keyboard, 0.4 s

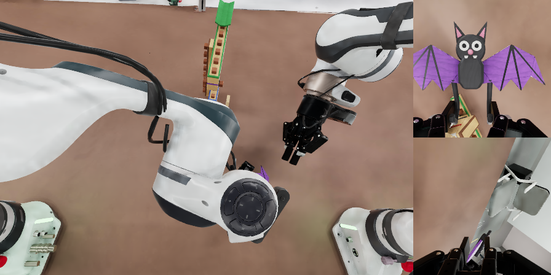R 248 581 174, -35 50 -79, 35 -71 -61, 25. L 88 619 105, 8 97 23, -58 24 -78, 53. Camera 790, 3 93 37, 100 -3 0

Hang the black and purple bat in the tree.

R> a24 f9 s5 k18 e14 l12 L> r1 x40
